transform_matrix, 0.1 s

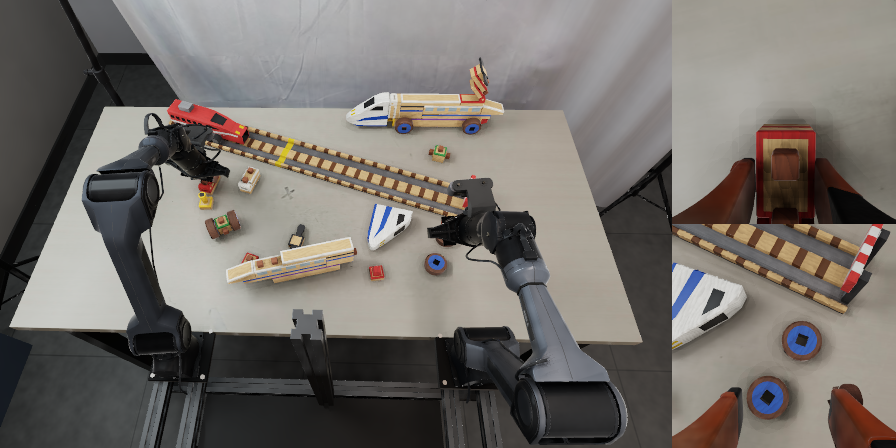R 228 -276 171, 50 5 -87, 11 -99 0, 51. L 451 325 36, 28 -5 -96, -22 -98 -1, 32. Camera -192 -49 903, 50 3 -86, 3 -100 -2
right matrix: 0.859 0.113 0.499 0.228 0.099 -0.994 0.054 -0.276 0.502 0.003 -0.865 0.171; gripper: 0.051
left matrix: 0.935 -0.217 0.280 0.451 -0.212 -0.976 -0.048 0.325 0.283 -0.014 -0.959 0.036; gripper: 0.032

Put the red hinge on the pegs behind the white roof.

right matrix: 0.859 0.114 0.499 0.228 0.100 -0.993 0.054 -0.276 0.502 0.004 -0.865 0.171
left matrix: 0.938 -0.224 0.264 0.448 -0.219 -0.974 -0.050 0.322 0.268 -0.011 -0.963 0.033; gripper: 0.017
